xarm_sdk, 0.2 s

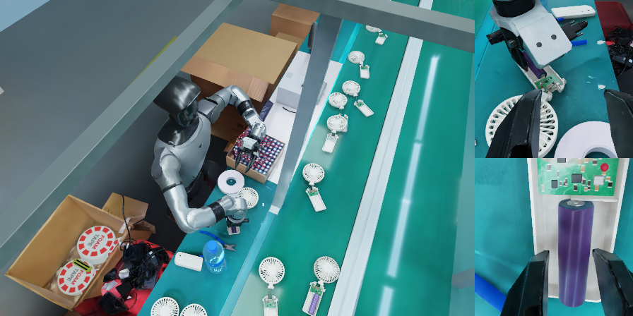R 229 -107 16, -11 -8 -99, 81 57 -14, 26. L 179 64 156, -1 -93 -37, -100 1 1, 37. Camera 433 -469 1128, -25 49 -84, 89 45 0
right.set_servo_cartesian([229.1, -107.0, 16.4, -172.2, -0.1, 125.4])
right.set_gripper_position(274)
left.set_servo_cartesian([179.1, 63.8, 156.4, 178.4, -68.5, -88.8])
left.set_gripper_position(384)

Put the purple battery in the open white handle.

right.set_servo_cartesian([229.6, -105.9, 35.6, -172.2, -0.2, 124.1])
right.set_gripper_position(273)
left.set_gripper_position(395)
